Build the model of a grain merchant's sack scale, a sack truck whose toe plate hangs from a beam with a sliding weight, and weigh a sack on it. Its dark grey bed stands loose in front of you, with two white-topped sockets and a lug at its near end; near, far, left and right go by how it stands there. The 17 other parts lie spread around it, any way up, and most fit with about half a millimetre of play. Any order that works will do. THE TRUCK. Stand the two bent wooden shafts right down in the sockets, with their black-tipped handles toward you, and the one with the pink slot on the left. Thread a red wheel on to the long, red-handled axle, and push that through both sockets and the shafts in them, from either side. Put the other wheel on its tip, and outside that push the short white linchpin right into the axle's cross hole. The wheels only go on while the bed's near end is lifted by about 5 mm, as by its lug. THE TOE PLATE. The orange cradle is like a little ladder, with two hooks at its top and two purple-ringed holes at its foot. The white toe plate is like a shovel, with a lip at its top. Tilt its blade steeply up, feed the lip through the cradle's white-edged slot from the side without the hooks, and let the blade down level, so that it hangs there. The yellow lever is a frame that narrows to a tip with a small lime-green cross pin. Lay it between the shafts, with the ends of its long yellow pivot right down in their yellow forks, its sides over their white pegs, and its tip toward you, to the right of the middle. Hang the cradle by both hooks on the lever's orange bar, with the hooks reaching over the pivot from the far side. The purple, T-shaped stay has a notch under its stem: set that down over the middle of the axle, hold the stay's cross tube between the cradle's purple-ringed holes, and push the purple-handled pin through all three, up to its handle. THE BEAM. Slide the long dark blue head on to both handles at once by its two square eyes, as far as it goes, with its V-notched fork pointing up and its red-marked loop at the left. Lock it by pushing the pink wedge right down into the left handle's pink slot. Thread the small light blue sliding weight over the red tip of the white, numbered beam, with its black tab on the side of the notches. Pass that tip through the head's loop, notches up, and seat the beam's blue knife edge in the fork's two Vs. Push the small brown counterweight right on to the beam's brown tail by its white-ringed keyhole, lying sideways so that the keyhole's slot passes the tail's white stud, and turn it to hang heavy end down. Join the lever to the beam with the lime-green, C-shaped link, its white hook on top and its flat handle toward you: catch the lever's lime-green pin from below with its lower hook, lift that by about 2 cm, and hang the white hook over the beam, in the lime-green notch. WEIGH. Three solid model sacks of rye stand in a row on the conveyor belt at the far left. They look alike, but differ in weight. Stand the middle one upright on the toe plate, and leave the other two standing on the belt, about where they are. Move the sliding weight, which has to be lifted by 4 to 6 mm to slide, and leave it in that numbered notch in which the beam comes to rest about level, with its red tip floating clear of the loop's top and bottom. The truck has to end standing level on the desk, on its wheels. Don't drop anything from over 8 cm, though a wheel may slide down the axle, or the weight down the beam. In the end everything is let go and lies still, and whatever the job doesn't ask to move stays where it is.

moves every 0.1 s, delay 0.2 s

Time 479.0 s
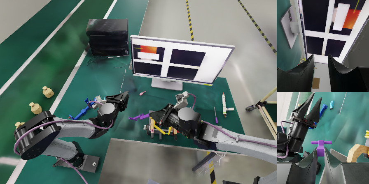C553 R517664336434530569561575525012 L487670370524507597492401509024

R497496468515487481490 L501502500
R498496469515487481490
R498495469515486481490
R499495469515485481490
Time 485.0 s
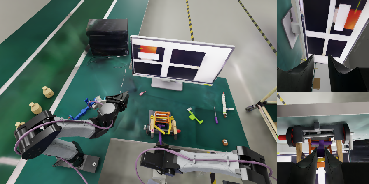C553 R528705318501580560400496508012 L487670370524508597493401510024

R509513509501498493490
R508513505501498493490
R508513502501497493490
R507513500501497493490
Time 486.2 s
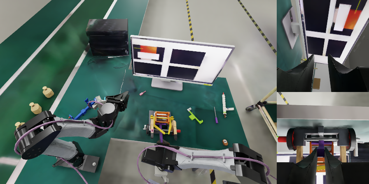C553 R530709321505579561400502506012 L487670370524508597493401510024

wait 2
R500500502
R500501504
R499501505
R499501507
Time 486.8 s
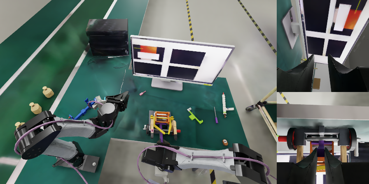C553 R530709321505579561400503506012 L487670370524508597493401510024

R499501509
R499501510
R498502508
R498504507
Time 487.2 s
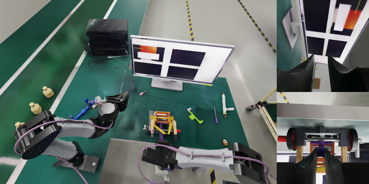C553 R531709323506579561400503505012 L487670370524508597493401510024

R498506508
R500508508
R500509507
R501511505
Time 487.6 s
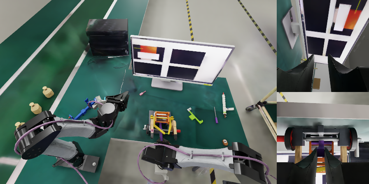C553 R530709324505578562400502506012 L487670370524508597493401510024

R501510502
R501508501
R501506500
R500505499
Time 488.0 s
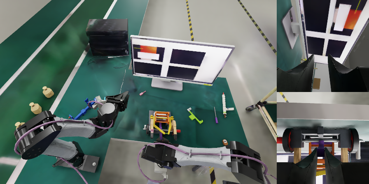C553 R530711325506578563400503506012 L487670370524508597493401510024

R500505499
R500505499
R500505499
R499504499
R500503499
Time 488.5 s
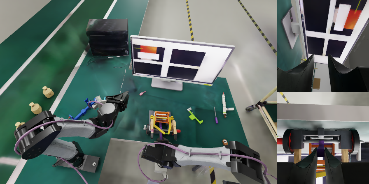C553 R530711326506578563400503506012 L487670370524508597493401510024

R500503499
R500502499
R500502499
hold
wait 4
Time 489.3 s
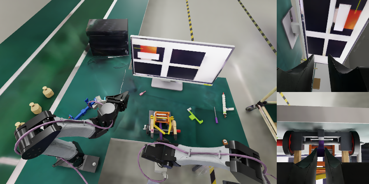C553 R530712326506578562400503506012 L487670370524508597493401510024

hold
R500499500500500499514
R500499500500500499512
R499499500500500500509
R498495501
R499494502
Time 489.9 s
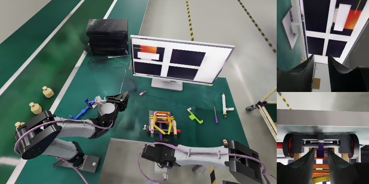C553 R530713325506580560400503505023 L487670370524508597493401510024

R499494502
R498489494
R498484486
R497479480503501503500
R494473475503502507500
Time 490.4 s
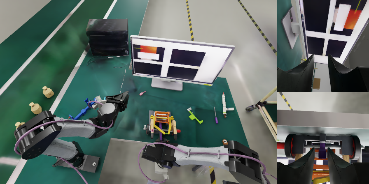C553 R532714324509580559400507506023 L487670370524508597493401510024

R502472470502507512508
R510471468502513516508
R513474473501513516505
R520481474501516517508
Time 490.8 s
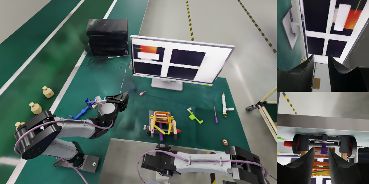C553 R533710314508580559400504508030 L487670370524508597493401510024

R527486473500519517508
R522488479500516515505
R520485483500518517500
R523485487500520519500
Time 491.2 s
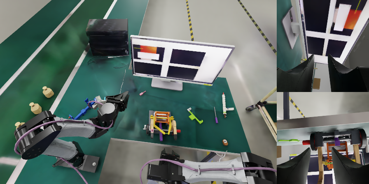C553 R539708306507580559403492523038 L487670370524508597493401510024

R526483491500523521500
R525482494500524522500
R523482498500524522500
R522483501500524523500
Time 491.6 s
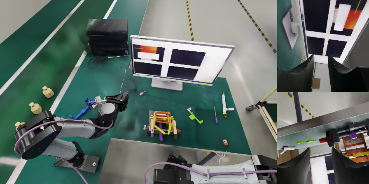C553 R547705303508581558411479541038 L487670370524508597493401510024

R521483505501524523500
R520483508501524523500
R520483511502524522500
R519483512502524522500
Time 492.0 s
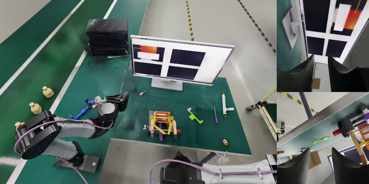C553 R555701304506581558428464558038 L487670370524508597493401510024

R519483512502524522500
R519484512503524523500
R519484511503524523500
R520485511503524522500
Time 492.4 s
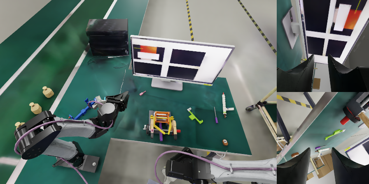C553 R561698307504581558450451572038 L487670370524508597493401510024

R519486510503523522500
R519487510503523522500
R519488509503523522500
R519488509504524522500
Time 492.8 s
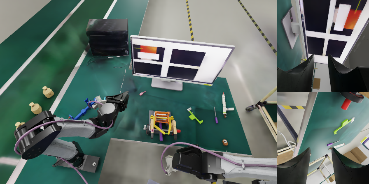C553 R568695310502581559477443579038 L487670370524508597493401510024

R518489509504524522500
R518490509504524522500
R517492510503523523500
R516493511503523523500
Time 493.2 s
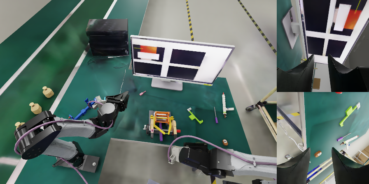C553 R574693312501579561505439579038 L487670370524508597493401510024

R516495512503523522500
R515497512503523522500
R514499514503523521500
R513500516503523521500
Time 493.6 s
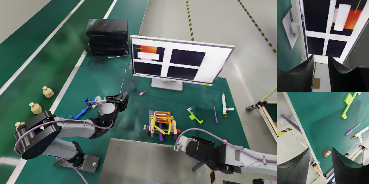C553 R580693315500578563534441573038 L487670370524508597493401510024

R513503520503522521500
R513505522502522521500
R514507524502521521500
R513508525502521521500
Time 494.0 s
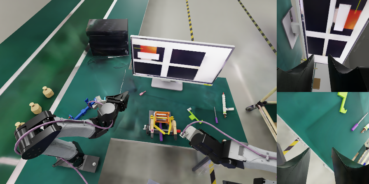C553 R585695322500575566561448560038 L487670370524508597493401510024

R515509526502520521500
R516509527502520521500
R519510529503519520500
R520511530503518519500
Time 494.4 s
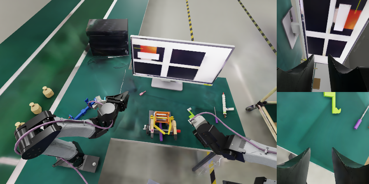C553 R591699331501573569582460541038 L487670370524508597493401510024

R514510519501512513500
R516512517501511512500
R519512522503512513500
R519510520503512511500
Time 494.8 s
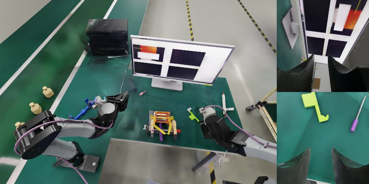C553 R597701340501569572593472525038 L487670370524508597493401510024

R523511518502511511500
R524510521504511512500
R526510521504511511500
R526510517504510510500
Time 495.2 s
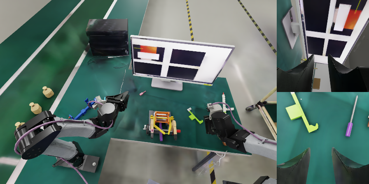C553 R606704348504565576598482509038 L487670370524508597493401510024

R525509514504509510500
R523507512504508509500
R519506510503507508500
R511505505502504506500
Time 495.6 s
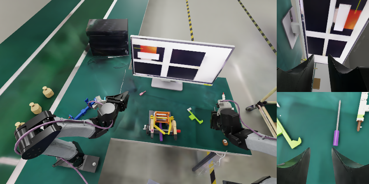C553 R616706354509560579599491496038 L487670370524508597493401510024

R509503504502503505500
R509502503502503505500
R510502503502503504500
R509502503502503504500
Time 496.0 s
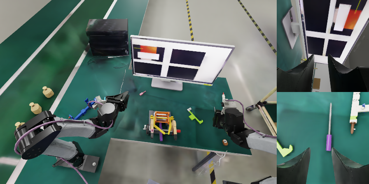C553 R620707356510559580600495492038 L487670370524508597493401510024

R508503502502503504500
R508502502502503504500
R508502502502503504500
R506501502502502504500
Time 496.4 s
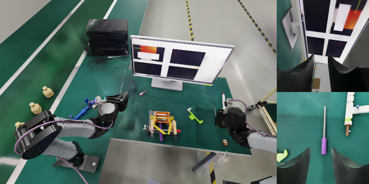C553 R622708357511558581599496489038 L487670370524508597493401510024

R503502500501501503500
R501502499
hold
hold
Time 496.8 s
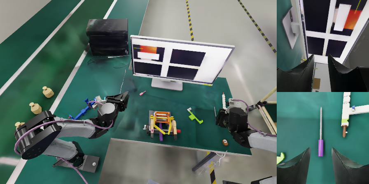C553 R624708358512557581599498487038 L487670370524508597493401510024

hold
hold
hold
hold
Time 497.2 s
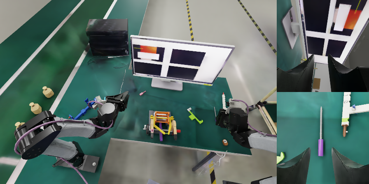C553 R624708357511557581599499487038 L487670370524508597493401510024

hold
hold
R500505502
R500511503500500499500
R500513501
